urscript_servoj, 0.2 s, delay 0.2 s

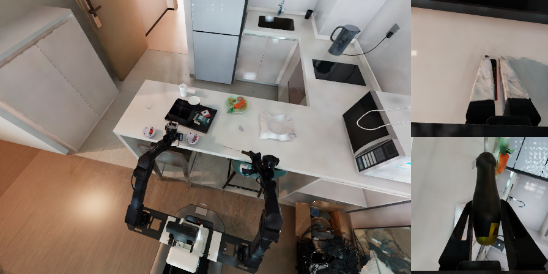R joints 4 116 -90 6 23 -109, 507 -226 145, 77 45 -46, 33 33 88, 28. L joints -5 139 -104 5 6 -6, 598 289 30, 81 3 -59, 5 -100 1, 9. Camera 26 -81 1023, 51 14 -85, 28 -96 0
servoj([0.0744, 2.0182, -1.5653, 0.0991, 0.3973, -1.9035]) # right
rq_move(184) # right
servoj([-0.0948, 2.4332, -1.8167, 0.0882, 0.1102, -0.1082]) # left
rq_move(233) # left

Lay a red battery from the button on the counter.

rq_move(255) # right
servoj([-0.0916, 2.4444, -1.7908, 0.0665, 0.1105, -0.1134]) # left
rq_move(248) # left
